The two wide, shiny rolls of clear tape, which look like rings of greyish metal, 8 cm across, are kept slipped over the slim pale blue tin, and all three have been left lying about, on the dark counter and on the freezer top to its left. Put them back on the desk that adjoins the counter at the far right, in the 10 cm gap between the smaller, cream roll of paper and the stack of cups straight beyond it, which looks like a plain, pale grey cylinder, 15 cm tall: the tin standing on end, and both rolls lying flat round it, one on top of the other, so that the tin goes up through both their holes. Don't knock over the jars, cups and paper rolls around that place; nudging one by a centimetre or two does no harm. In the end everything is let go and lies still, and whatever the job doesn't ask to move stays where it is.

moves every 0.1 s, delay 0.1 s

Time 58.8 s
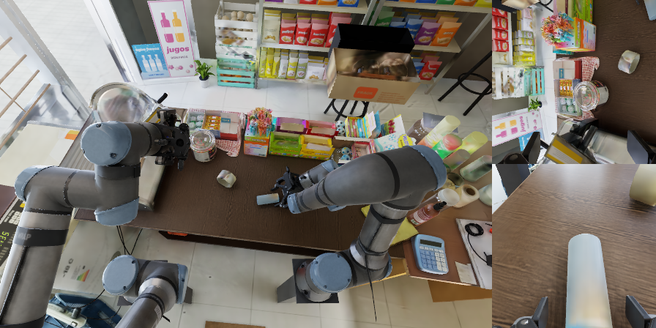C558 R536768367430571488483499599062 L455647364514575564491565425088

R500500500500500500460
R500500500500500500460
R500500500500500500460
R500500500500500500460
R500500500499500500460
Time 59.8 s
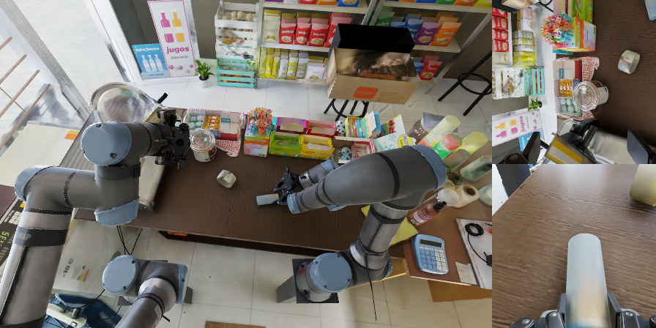C558 R536768367430571488483500599042 L455647364514575564491565425088

R501495500
R501490500
R501484500
R501479501
R500479502
R500478502
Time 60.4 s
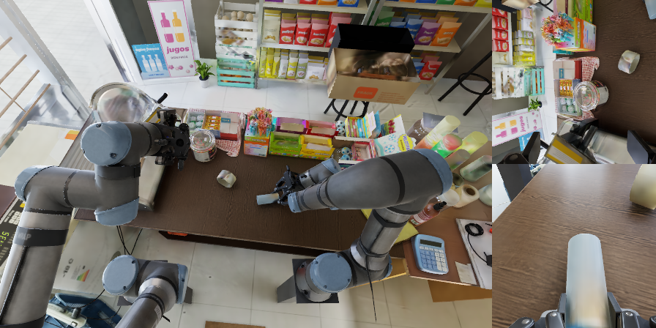C558 R536765366430571487483501599042 L455647364514575564491565425088

R500477502
R500479501
R500484501
R500489501
R500493501
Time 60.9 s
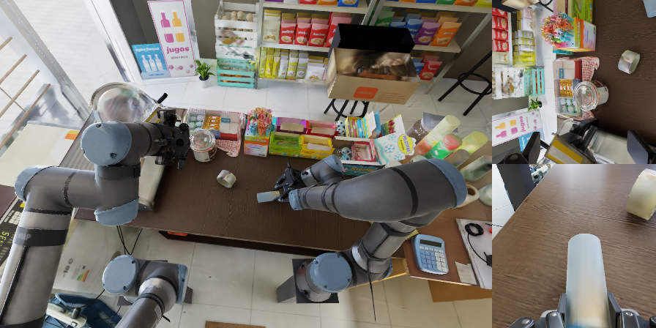C558 R536759366430571487483501599042 L455647364514575564491565425088

R500496502
R500498502
hold
hold
hold
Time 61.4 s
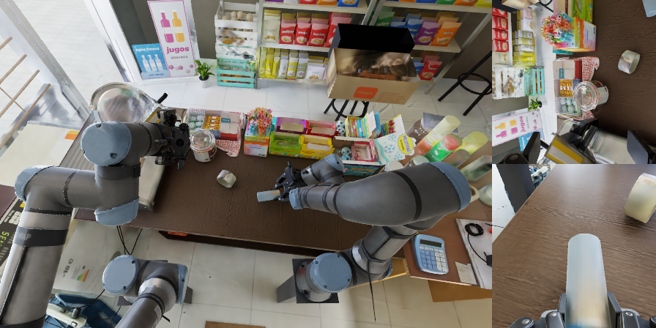C558 R536758367430571488483500599042 L455647364514575564491565425088

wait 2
R502501501500501500490
R506499504499504499490
R512496509498509499490
R521493515496514499490
R531488522495521499490
R541484529493527499490
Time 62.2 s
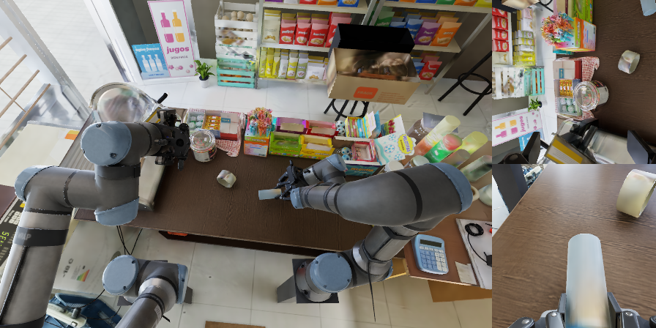C558 R539757370430571492491502600042 L455647364514575564491565425088

R552481533491532499490
R563477536490538500490
R574474538488543501490
R584471537487547502490
R594467535486551504490
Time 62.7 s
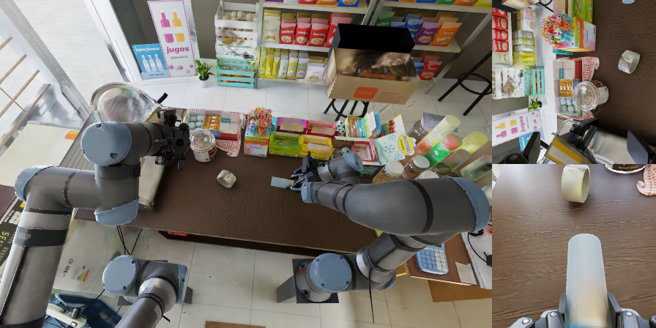C558 R557751381431572511528513595042 L455647364514575564491565425088

R604464530486554506490
R612461524486557507490
R619459516487559509490
R624457508487561511490
R596466503491547509490
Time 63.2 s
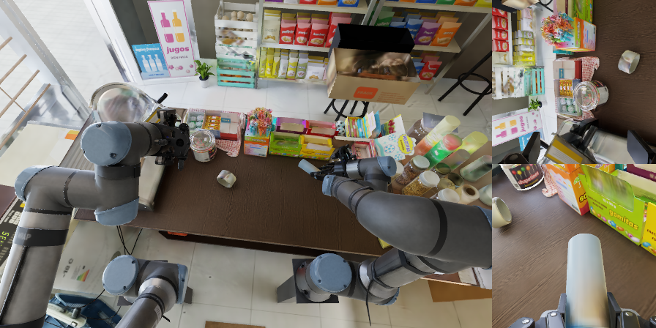C558 R589740391442572538574528561042 L455647364514575564491565425088

R598464495492547511490
R601462487493549512490
R610458479493553514490
R617455470494557516490
R591464473496544513490
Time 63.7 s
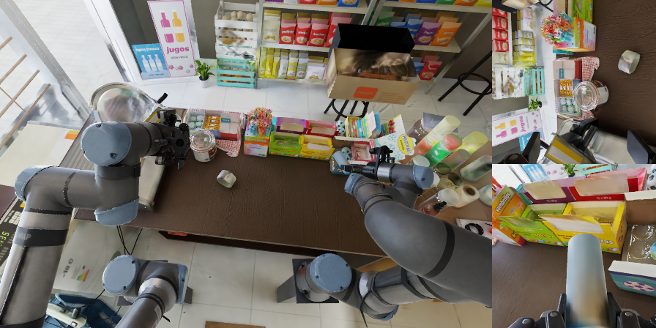C558 R621729390459570558590542512042 L455647364514575564491565425088

R590463467497544513490
R588462460498544514490
R591459452499546515490
R592457445500548516490
R587458441502547516490
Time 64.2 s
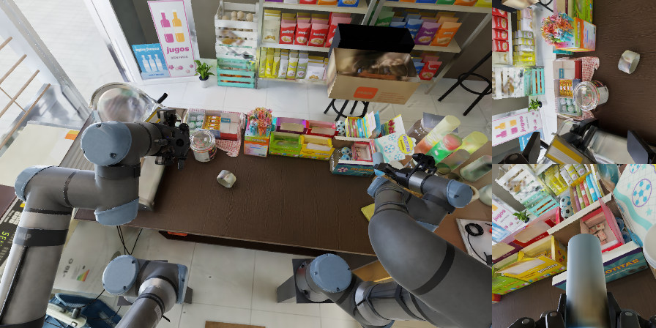C558 R650718380480568571578554469042 L455647364514575564491565425088

R579460440503544515490
R570463442504540514490
R559467446504535512490
R548471452504529510490
R537477461503523508490
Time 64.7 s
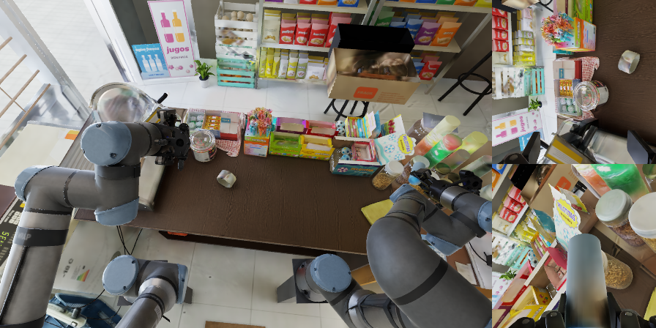C558 R672707363502565576550565443042 L455647364514575564491565425088

R526483471503517506490
R516488481502511504490
R509493489501506502490
R504495495501503501490
R502497498
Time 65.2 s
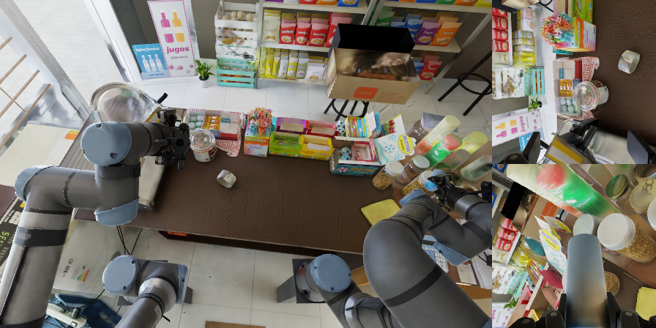C558 R679703357510564576538569438042 L455647364514575564491565425088

R501498499
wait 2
R501499501
R505499503500502502490
R512498506500504506490
R520498510501508510490
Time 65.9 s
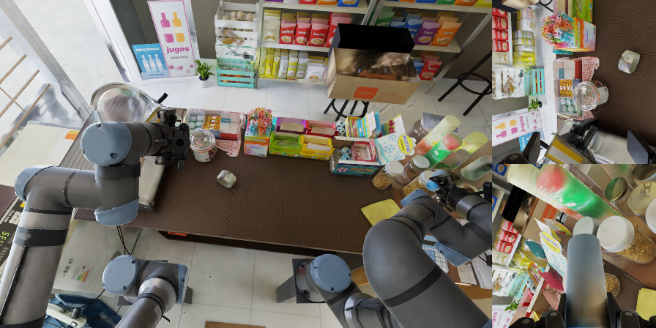C558 R680702357510563577536569438042 L455647364514575564491565425088

R529499514501511515490
R538499518501515519490
R546500522502518523490
R554502525502520527490
R561504528502523530490
